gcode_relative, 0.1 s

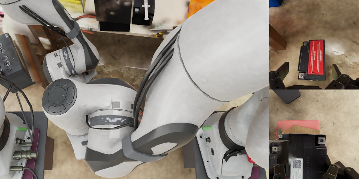R -10 49 421, -8 -16 -98, -85 53 -1, 66. L 331 169 116, 60 4 -80, -11 -98 -13, 88. Camera -108 6 1216, 29 -7 -95, -2 -100 7

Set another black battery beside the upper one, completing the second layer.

T1 G91 G1 X0.1 Y0.7 Z0.4 A0.0 B0.0 C0.0 S25.8
T2 G91 G1 X0.0 Y0.0 Z0.0 A0.0 B0.0 C0.0 S88.4
